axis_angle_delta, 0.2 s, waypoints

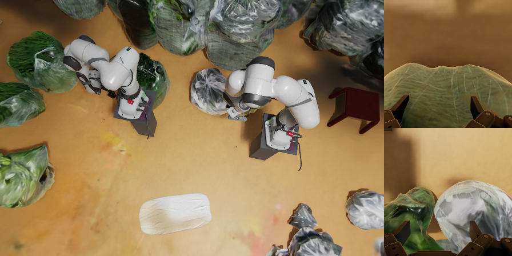R 130 -201 386, 34 3 -94, -9 100 0, 88. L 190 749 122, 9 -62 -78, 98 18 -2, 88. Camera -595 -11 1901, 32 5 -95, 20 -98 2

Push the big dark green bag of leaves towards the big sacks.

right position: 0.0 0.0 0.0; rotation: 0.47 0.62 0.62 0.1; gripper: 8.8
left position: 2.0 -3.5 1.5; rotation: -0.84 -0.51 0.19 2.9; gripper: 8.8
